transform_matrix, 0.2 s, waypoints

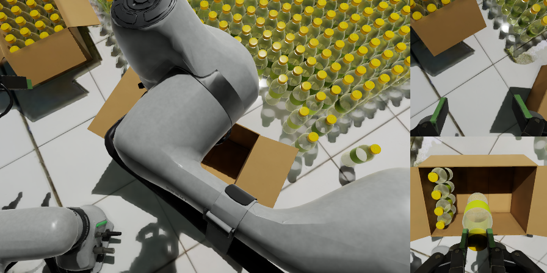R 265 15 384, 4 -2 -100, -44 -90 0, 30. L 343 445 370, 44 -2 -90, 3 -100 4, 90. Camera 57 -47 925, 28 3 -96, 2 -100 -3
right matrix: 0.898 -0.438 0.038 0.265 -0.438 -0.899 -0.020 0.015 0.043 0.002 -0.999 0.384; gripper: 0.030
left matrix: 0.897 0.034 0.440 0.343 0.047 -0.999 -0.019 0.445 0.439 0.038 -0.898 0.370; gripper: 0.090

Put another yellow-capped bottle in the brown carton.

right matrix: 0.895 -0.446 -0.005 0.238 -0.446 -0.895 0.001 0.090 -0.005 0.001 -1.000 0.393; gripper: 0.000
